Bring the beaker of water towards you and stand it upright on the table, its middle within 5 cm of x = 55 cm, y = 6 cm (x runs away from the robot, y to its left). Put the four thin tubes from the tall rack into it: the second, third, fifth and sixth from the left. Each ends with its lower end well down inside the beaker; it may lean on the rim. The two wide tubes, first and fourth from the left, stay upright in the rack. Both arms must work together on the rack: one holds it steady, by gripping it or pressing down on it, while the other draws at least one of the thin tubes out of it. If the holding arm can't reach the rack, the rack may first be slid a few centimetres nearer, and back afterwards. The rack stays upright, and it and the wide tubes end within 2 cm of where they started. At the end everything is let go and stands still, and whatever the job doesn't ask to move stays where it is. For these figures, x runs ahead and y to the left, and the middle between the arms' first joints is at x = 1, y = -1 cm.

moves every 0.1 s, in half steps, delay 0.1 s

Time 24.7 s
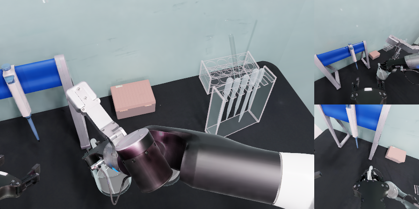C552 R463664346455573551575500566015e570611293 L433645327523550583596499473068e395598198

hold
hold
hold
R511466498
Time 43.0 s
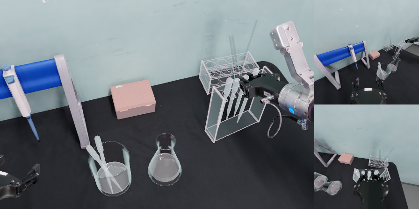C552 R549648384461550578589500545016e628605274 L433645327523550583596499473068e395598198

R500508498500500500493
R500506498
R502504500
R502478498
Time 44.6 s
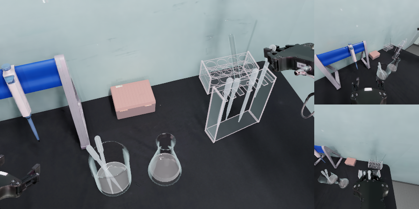C552 R554617375461550578589500545009e634596269 L433645327523550583596499473068e395598198

hold
R471504494496498497500
R442506486495494497500
R422504482495490497500
R449502489496494497500
R449502489495494497500
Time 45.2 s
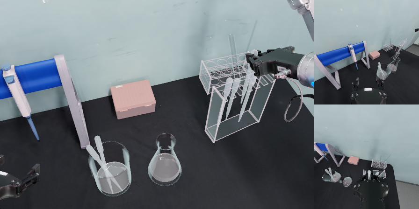C552 R544618372460554574588499548009e630598274 L433645327523550583596499473068e395598198

R441504490493494496500
R424504484495492497500
R449502489496494497500
R447502489495494497500
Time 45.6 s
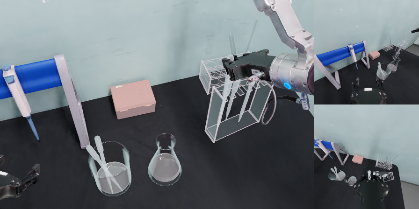C552 R530620369458558570585499552009e622599281 L433645327523550583596499473068e395598198

R441504490495494497500
R424504484495492497500
R449504489495496497500
R447502489495494497500
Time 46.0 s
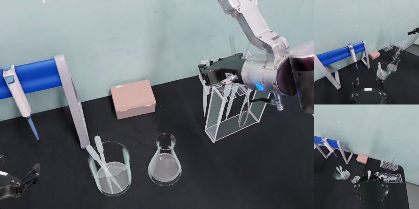C552 R519621366457562566583499555009e614599287 L433645327523550583596499473068e395598198

R439504489495494497500
R426504484495492497500
R449502489496494497500
R449502489495494497500
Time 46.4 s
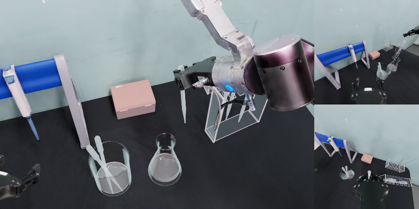C552 R507622364456565561581499559009e604599291 L433645327523550583596499473068e395598198

R439506489493494494500
R426506484495492497500
R449502489496494497500e465476513
R451504490495494497500e463472513
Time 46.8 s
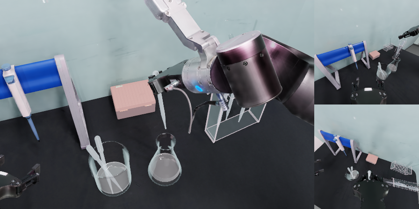C552 R496623362455569557578500562009e595598294 L433645327523550583596499473068e395598198

R440504492495494495500
R426508482493492494500
R450506487496494497500
R451506492
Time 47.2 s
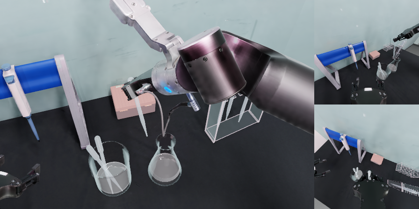C552 R483625358454572552575500566009e584594297 L433645327523550583596499473068e395598198

R442514492e452486504
R428518483e440486502
R453510490
R459514491
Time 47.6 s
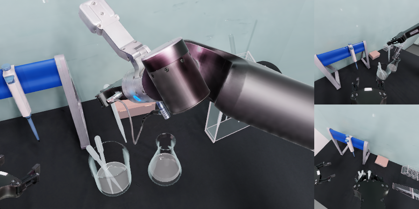C552 R473628357454572551575500566009e576593297 L433645327523550583596499473068e395598198

R458522493
R462540486
R474552486
R492566490
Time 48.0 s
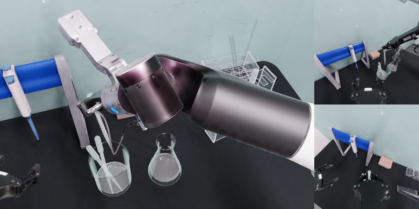C552 R465634355454572552575500566009e570596297 L433645327523550583596499473068e395598198

R502574490
R510578490
R509556494
R509552494
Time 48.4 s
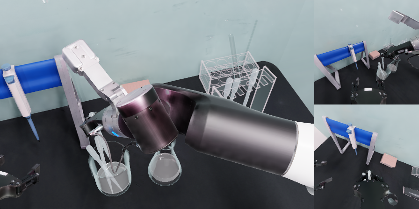C552 R465648353454572552575500566009e571601296 L433645327523550583596499473068e395598198

R509550494
R511554494
R509542496
R507534497
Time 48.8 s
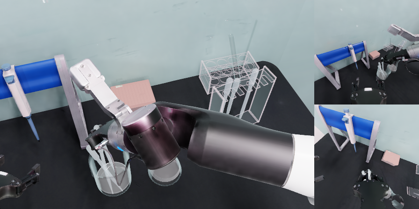C552 R466656352454572552575500566009e572605295 L433645327523550583596499473068e395598198

R507528497
R506518499
R506514499
R504514499
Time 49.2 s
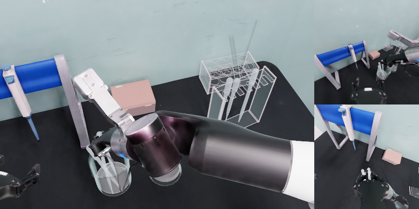C552 R467660351454572552575500566009e573607295 L433645327523550583596499473068e395598198

R504518499
R504516499
R506516501
R506512501
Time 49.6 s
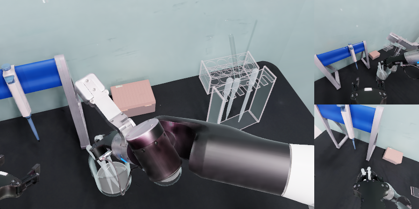C552 R467663350454572552575500566009e573608294 L433645327523550583596499473068e395598198

R505508503498502500508
R504504503500502500508
R504502503500502500506
hold
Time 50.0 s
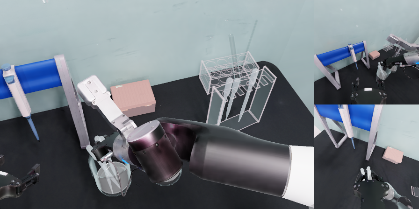C552 R467664351455572552575500566016e573608294 L433645327523550583596499473068e395598198

hold
hold
R507464497
R512428492
R530414504505502503500
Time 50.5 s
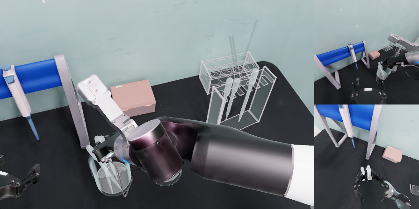C552 R469658349455573551575500566016e576607295 L433645327523550583596499473068e395598198

R549426512507506506500
R560454515507508506500
R556470514507506504500
R565486514505506503500
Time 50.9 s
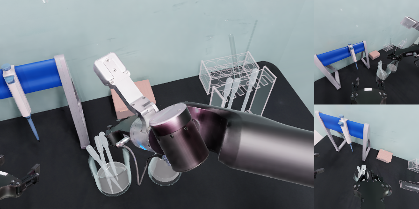C552 R479648351455569556578499563016e586605295 L433645327523550583596499473068e395598198

R570494515507506506500
R576498516507508506500e568518479
R553500509504506503500e544516485
R551502509504506503500
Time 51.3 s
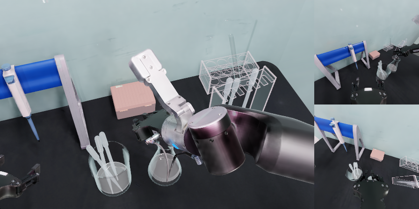C552 R491647354456566561580499559016e597606292 L433645327523550583596499473068e395598198

R563498511505506503500
R576500516505508503500
R553500511504504503500
R553500509504504503500
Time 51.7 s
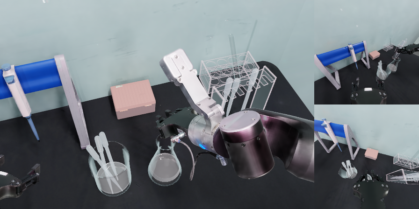C552 R504647356457563565583499556016e608606288 L433645327523550583596499473068e395598198

R563498511507506504500
R576500516507508504500
R553502509504506503500
R555500511504506503500
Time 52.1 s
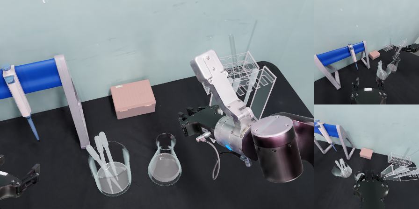C552 R516647358458559569585499552016e618605282 L433645327523550583596499473068e395598198

R561496511505506503500
R578498516507508504500
R553500509505504503500e535504469
R555502509504506503500e531502468
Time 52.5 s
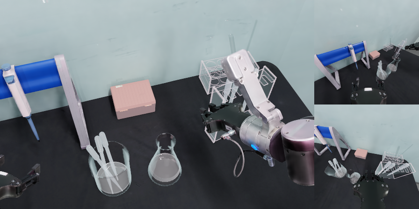C552 R528647361459555573587499549016e626604276 L433645327523550583596499473068e395598198

R562500509503506505500
R578500516505508503500
R555500511506506501500
R544492515504504501500
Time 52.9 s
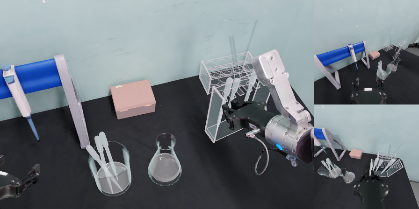C552 R540647363461552576589500546016e632603270 L433645327523550583596499473068e395598198

R539484518504502503500
R533486519
R527466538
R526442561
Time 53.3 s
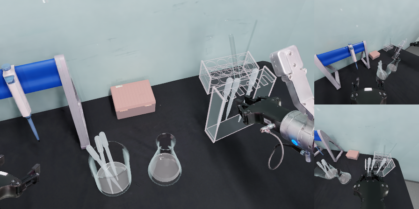C552 R545645366461551577589500545016e634601268 L433645327523550583596499473068e395598198

R520450549
R506478520
hold
hold
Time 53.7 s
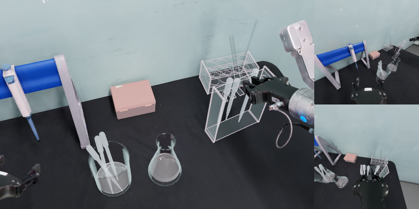C552 R548638373461550577589500545016e633600269 L433645327523550583596499473068e395598198

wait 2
R490506518
R480512535
R478526536
R483536531
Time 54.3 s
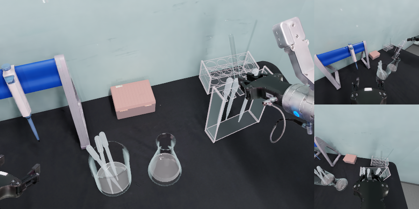C552 R545640378461550578589500545016e630602273 L433645327523550583596499473068e395598198

R490542520
R494542511
R497534504
R500526502
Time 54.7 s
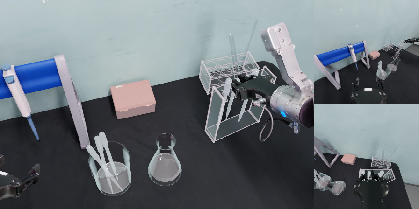C552 R544647381461550578589500545016e627604275 L433645327523550583596499473068e395598198

R500516500498502500493
R500508500498502500493
hold
hold
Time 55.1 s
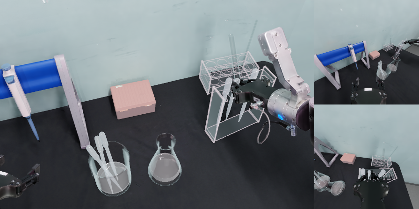C552 R544649381462550578590500544010e626605276 L433645327523550583596499473068e395598198

R500476498
R503448496
R502414500
R504400501
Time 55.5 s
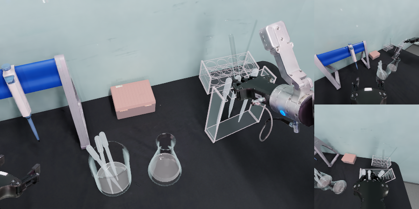C552 R544642380462552577590501544009e627602275 L433645327523550583596499473068e395598198

R508396489
R513400478
R522410464
R529418451e534484464
